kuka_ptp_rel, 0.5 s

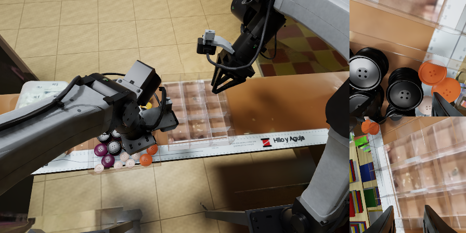R joints 11 122 109 -91 -32 -66, 336 -121 136, -30 47 -83, 89 -18 -42, 29. L joints -36 96 61 -47 5 36, 244 78 49, 5 -14 -99, -95 -30 -1, 47. Camera 68 40 558, 41 -10 -91, -12 -99 5

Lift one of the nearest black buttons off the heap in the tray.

R: PTP_REL {A1 0.00, A2 0.00, A3 0.00, A4 0.00, A5 0.09, A6 0.00}
R: GRIP(28.2)
L: PTP_REL {A1 0.01, A2 0.98, A3 0.06, A4 -0.11, A5 -0.08, A6 -0.07}
L: GRIP(46.9)
